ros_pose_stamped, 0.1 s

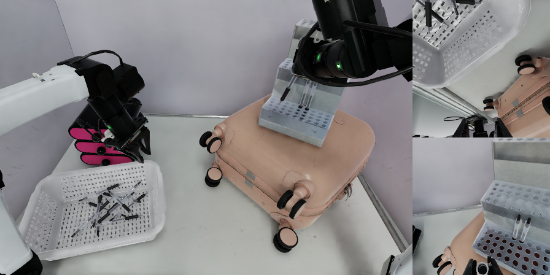R 324 -190 470, 89 5 -45, -3 -98 -18, 9. L 269 176 231, -4 -38 -93, 90 -43 13, 23. Camera -176 8 685, 76 1 -65, 3 -100 2
right_pose: {position: {x: 0.3243, y: -0.1900, z: 0.4702}, orientation: {x: -0.849, y: 0.060, z: -0.521, w: 0.068}}
right_gripper: {position: 0.0089}
left_pose: {position: {x: 0.2691, y: 0.1759, z: 0.2310}, orientation: {x: 0.836, y: 0.514, z: -0.118, w: 0.152}}
left_gripper: {position: 0.0227}

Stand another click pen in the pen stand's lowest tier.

right_pose: {position: {x: 0.3244, y: -0.2490, z: 0.4651}, orientation: {x: -0.867, y: -0.068, z: -0.491, w: 0.047}}
right_gripper: {position: 0.0000}
left_pose: {position: {x: 0.2532, y: 0.2080, z: 0.1913}, orientation: {x: 0.879, y: 0.468, z: -0.045, w: 0.083}}
left_gripper: {position: 0.0236}
